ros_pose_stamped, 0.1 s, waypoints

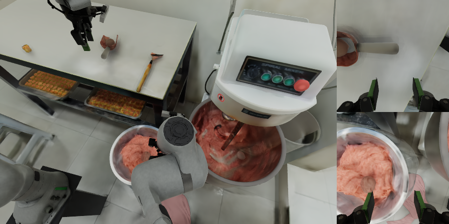R 263 22 699, 21 15 -97, 15 -98 -12, 68. L 542 422 927, 0 5 -100, -97 -25 -1, 59. Camera 40 -43 1353, 51 12 -85, 24 -97 0
right_pose: {position: {x: 0.2629, y: 0.0218, z: 0.6990}, orientation: {x: -0.989, y: -0.070, z: -0.112, w: 0.068}}
right_gripper: {position: 0.0683}
left_pose: {position: {x: 0.5417, y: 0.4218, z: 0.9270}, orientation: {x: -0.789, y: 0.614, z: 0.017, w: 0.019}}
left_gripper: {position: 0.0592}

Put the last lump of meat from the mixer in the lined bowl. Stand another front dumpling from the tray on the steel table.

right_pose: {position: {x: 0.2714, y: -0.0118, z: 0.7033}, orientation: {x: -0.989, y: -0.040, z: -0.117, w: 0.076}}
right_gripper: {position: 0.0677}
left_pose: {position: {x: 0.4842, y: 0.4233, z: 0.9079}, orientation: {x: -0.787, y: 0.616, z: 0.016, w: 0.027}}
left_gripper: {position: 0.0599}
